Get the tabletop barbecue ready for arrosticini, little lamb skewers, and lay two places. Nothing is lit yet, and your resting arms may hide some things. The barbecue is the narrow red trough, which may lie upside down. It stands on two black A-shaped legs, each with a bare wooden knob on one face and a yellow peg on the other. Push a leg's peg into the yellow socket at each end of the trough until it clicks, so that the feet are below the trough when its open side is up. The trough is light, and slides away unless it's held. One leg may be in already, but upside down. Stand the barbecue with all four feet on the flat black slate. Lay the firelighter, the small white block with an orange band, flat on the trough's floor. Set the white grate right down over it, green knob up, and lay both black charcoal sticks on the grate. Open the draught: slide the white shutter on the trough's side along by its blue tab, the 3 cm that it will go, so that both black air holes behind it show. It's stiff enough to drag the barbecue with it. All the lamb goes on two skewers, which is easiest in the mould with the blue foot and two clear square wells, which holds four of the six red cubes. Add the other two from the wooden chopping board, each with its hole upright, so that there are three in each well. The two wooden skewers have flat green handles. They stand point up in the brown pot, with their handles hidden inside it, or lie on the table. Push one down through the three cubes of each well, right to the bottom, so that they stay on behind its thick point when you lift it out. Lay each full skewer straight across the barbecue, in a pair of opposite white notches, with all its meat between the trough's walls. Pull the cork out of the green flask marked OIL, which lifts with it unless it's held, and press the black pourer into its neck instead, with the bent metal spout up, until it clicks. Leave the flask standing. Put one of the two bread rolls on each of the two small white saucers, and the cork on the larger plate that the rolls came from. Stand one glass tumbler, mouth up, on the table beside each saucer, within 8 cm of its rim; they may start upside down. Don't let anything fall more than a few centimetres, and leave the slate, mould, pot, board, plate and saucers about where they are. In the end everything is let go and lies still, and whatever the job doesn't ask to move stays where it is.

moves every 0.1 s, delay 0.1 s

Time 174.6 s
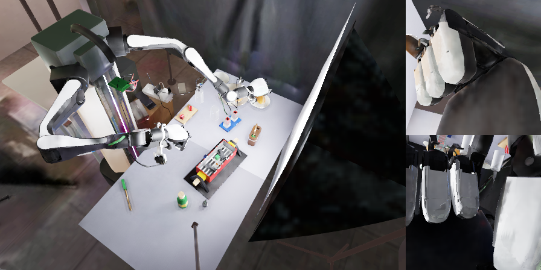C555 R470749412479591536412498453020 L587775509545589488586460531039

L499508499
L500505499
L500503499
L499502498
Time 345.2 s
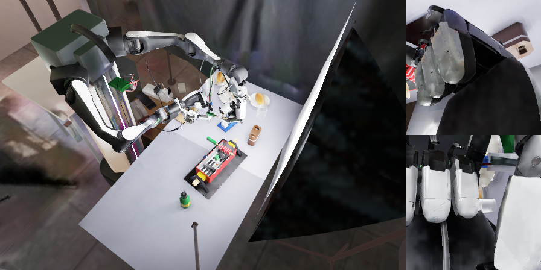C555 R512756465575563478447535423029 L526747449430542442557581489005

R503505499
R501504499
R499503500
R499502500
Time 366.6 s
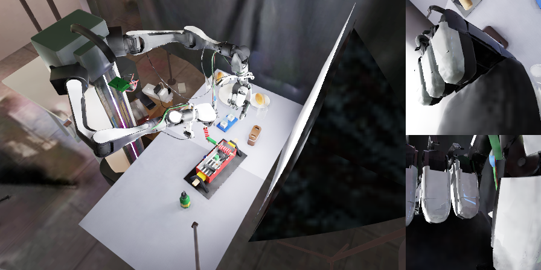C555 R502751452488574566405510472009 L544718436523499403521598503079

R469508483497489496494 L494495463495492505500
R478506486498493497494 L493496472496496502500
R481505486499494497494 L492496471496496502500
R480504484498492495494 L494496467495493504500
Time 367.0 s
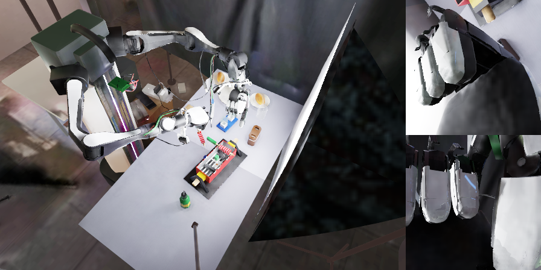C555 R493754447484578561410514459009 L543716424534495406515599500079

R477504482498491494494 L493495463495492505500
R485503486498494496494 L493497473497496503500
R487503486499495495494 L490496470496497503500
R488502484498493491494 L493496466495492504500
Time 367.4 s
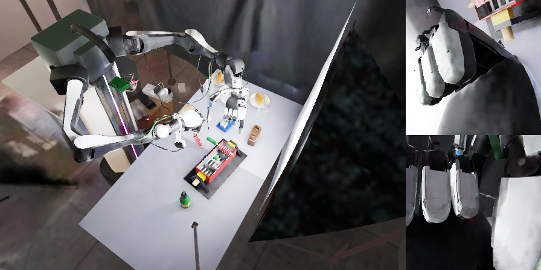C555 R487755442484581556416519449009 L542714413544491411509599495079

R485501483498493491494 L492495462494491505500
R490501487499496495494 L491497473497497502500
R493499488499497495494 L490496471496496503500
R494497487497495490494 L494495467495491505500
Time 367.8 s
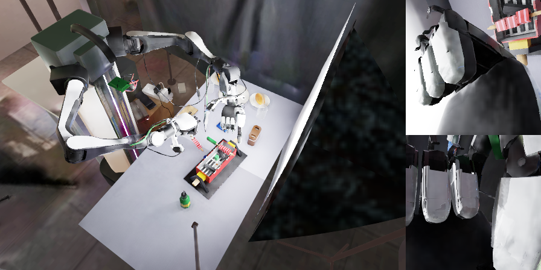C555 R483755437488584553423526442009 L540713403553489416505599490079

R493496486498495489494 L493495463494491504500
R497491487498496489494 L489495460494492504500
R502487488497497488494 L488495458494492504500
R505485490497498488494 L488495459494492504500
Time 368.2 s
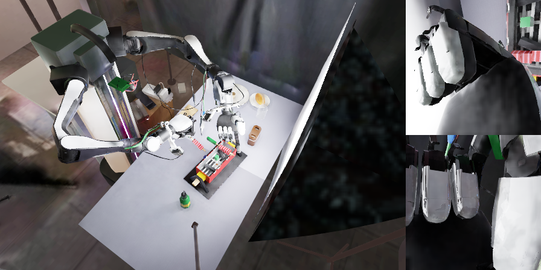C555 R482752432499588548432535435009 L539711389567487427499598482079

R511479489496499486494 L491497474497496502500
R517474487495499484494 L494499489
R514479490497500489494 L499501498
R512491481496503489494 L504502502
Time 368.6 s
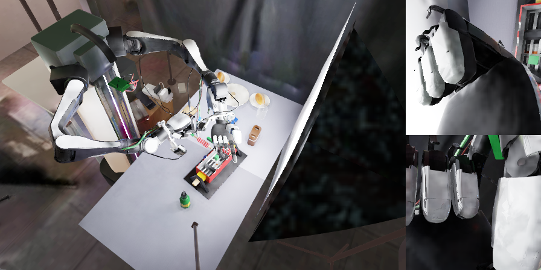C555 R487745428515589543442543431009 L535709380571486431497597477079

R513499470492505487494 L503501502
R507503475495504492494
R504512475495506494494
R505518473494507492494
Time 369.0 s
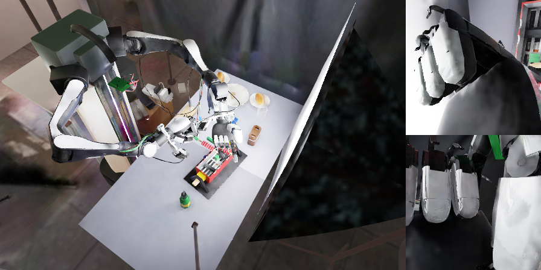C555 R492743419531588535445547431009 L535709380571486431497597477079

R502520476494506494494
R500522480494506495494
R499521486495506495494
R498520492497505497494
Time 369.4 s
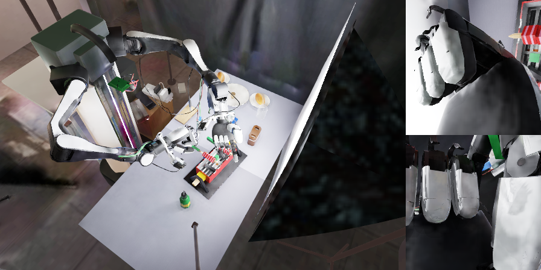C555 R493749409544587522443546432009 L536709380571486431497597477079

R498518494497504498494
R499513496498502498494
R500511499
R500510501500501499494
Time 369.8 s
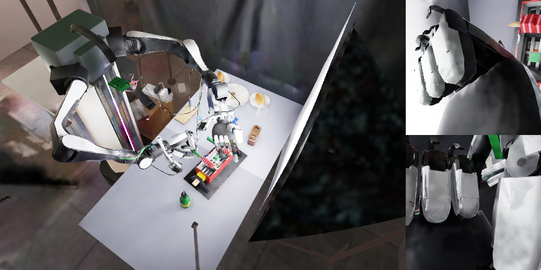C555 R493754406548586516441545433009 L536709380571486431497597477079

R500510501
R499510502
R500510502499500500494
R500509500
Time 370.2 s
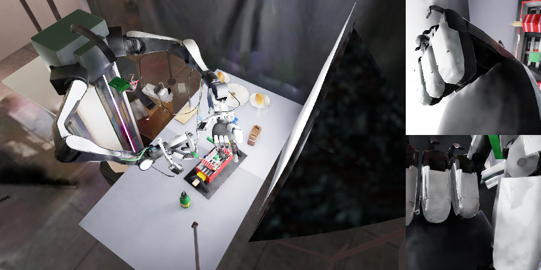C555 R493757405549586515441545433009 L536709380571486431497597477079

R500506502
R500503501
hold
hold
